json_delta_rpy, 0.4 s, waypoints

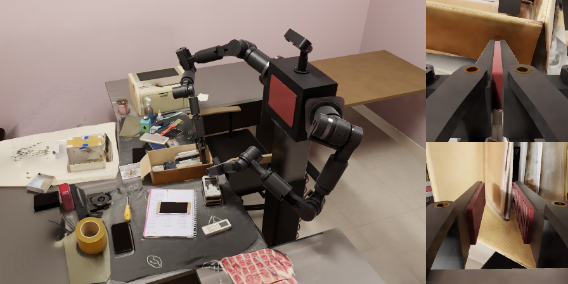R 357 -123 64, 2 51 -86, -3 -86 -51, 26. L 361 -41 63, 13 -77 -62, -99 -15 -1, 0. Camera 869 1408 1282, -29 -77 -56, -94 35 0

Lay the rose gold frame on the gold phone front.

{"right": {"position": {"x": 0.3, "y": 2.1, "z": 0.8}, "rotation": {"roll": 0.0, "pitch": -0.4, "yaw": 0.0}}, "left": {"position": {"x": -0.1, "y": 0.1, "z": -0.2}}}
